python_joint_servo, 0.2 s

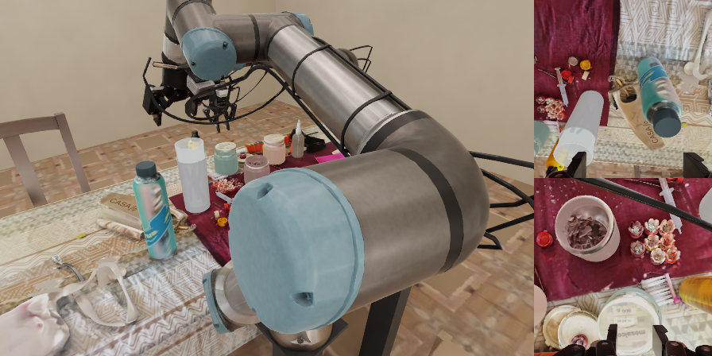R joints 96 -47 48 -84 -91 21, 734 -45 200, -11 -3 -99, 25 97 -5, 36. L joints 73 -127 112 -103 -83 -17, 371 314 425, 47 -1 -88, -3 100 -2, 87. Camera -324 626 688, 66 -56 -50, -65 -76 0
right.servo_j([1.672, -0.817, 0.835, -1.473, -1.589, 0.367])
right.gripper.move(0.036)
left.servo_j([1.280, -2.209, 1.950, -1.790, -1.440, -0.291])
left.gripper.move(0.087)

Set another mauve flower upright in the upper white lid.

right.servo_j([1.683, -0.814, 0.817, -1.453, -1.591, 0.351])
left.gripper.move(0.088)
